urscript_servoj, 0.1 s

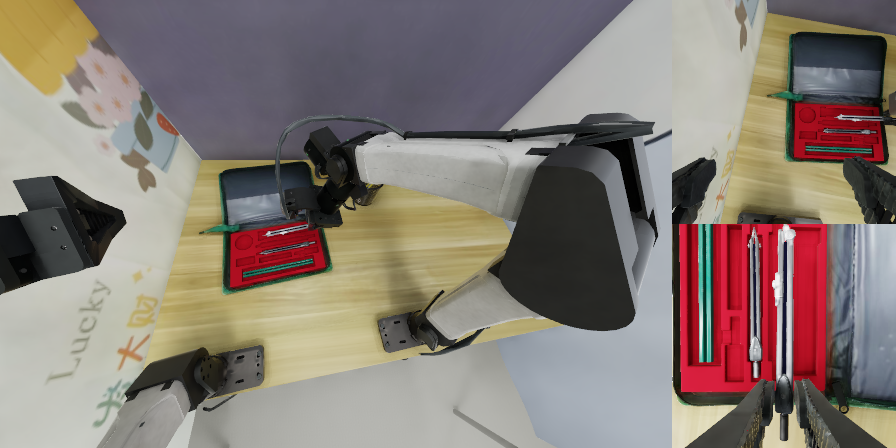R joints 28 102 69 -45 -21 -62, 284 -5 82, -1 41 -91, 100 4 1, 13. L joints 5 52 85 -85 0 -1, 176 247 334, 61 6 -79, 10 -100 0, 81. Camera 53 13 518, 44 -17 -88, -18 -98 9
servoj([0.4959, 1.7718, 1.1971, -0.7895, -0.3689, -1.0759]) # right
rq_move(215) # right
servoj([0.0830, 0.9029, 1.4865, -1.4891, -0.0050, -0.0129]) # left
rq_move(0) # left

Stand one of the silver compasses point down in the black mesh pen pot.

servoj([0.4958, 1.7233, 1.3848, -1.0627, -0.1764, -1.0923]) # right
rq_move(236) # right
